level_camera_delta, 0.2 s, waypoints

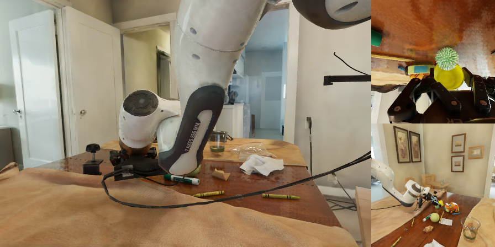R -185 210 683, -27 61 74, -94 -1 -34, 59. Camera 250, 0 11 99, 100 2 0

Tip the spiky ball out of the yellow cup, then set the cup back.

R499502498500498499460
